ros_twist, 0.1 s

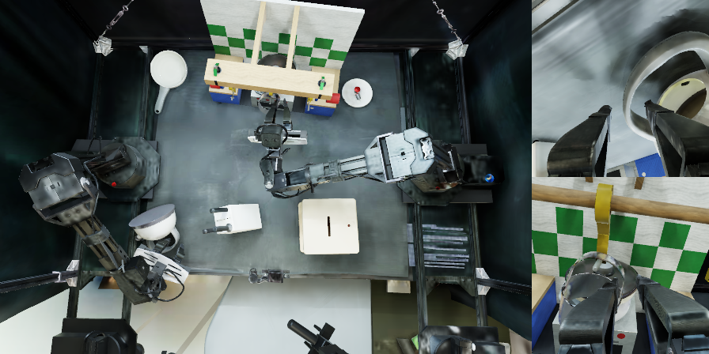R 145 -4 209, 100 -6 4, -7 -98 16, 15. L -228 298 42, 48 -4 -88, 42 89 19, 28. Camera -200 22 1029, 18 1 -98, 2 -100 -1

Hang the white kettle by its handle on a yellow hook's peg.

right_twist: {linear: {x: -0.009, y: 0.004, z: 0.000}, angular: {x: 0.00, y: 0.00, z: 0.00}}
right_gripper: {position: 0.015}
left_twist: {linear: {x: 0.004, y: 0.000, z: -0.016}, angular: {x: 0.00, y: 0.00, z: 0.00}}
left_gripper: {position: 0.029}
